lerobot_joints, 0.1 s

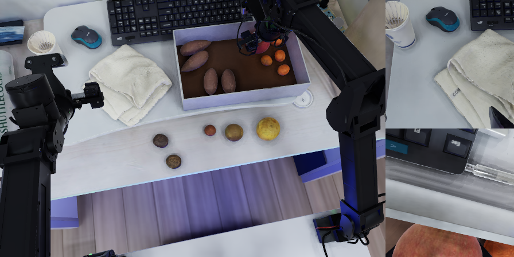R joints 12 136 129 -61 3 -2, 537 -195 88, 31 1 -95, 23 -97 6, 56. L joints 3 76 65 -27 3 3, 407 308 217, 75 -3 -67, -3 -100 0, 87. Camera 73 93 821, 31 -6 -95, -18 -98 1
{"right_j1.pos": 12.0, "right_j2.pos": 136.0, "right_j3.pos": 128.8, "right_j4.pos": -61.4, "right_j5.pos": 2.9, "right_j6.pos": -2.2, "right_grip.pos": 64, "left_j1.pos": 3.4, "left_j2.pos": 76.2, "left_j3.pos": 65.5, "left_j4.pos": -27.2, "left_j5.pos": 2.8, "left_j6.pos": 2.9, "left_grip.pos": 99}

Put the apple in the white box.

{"right_j1.pos": 12.0, "right_j2.pos": 135.8, "right_j3.pos": 128.8, "right_j4.pos": -60.8, "right_j5.pos": 2.1, "right_j6.pos": -2.2, "right_grip.pos": 59, "left_j1.pos": 3.4, "left_j2.pos": 76.2, "left_j3.pos": 65.5, "left_j4.pos": -27.2, "left_j5.pos": 2.8, "left_j6.pos": 2.9, "left_grip.pos": 100}
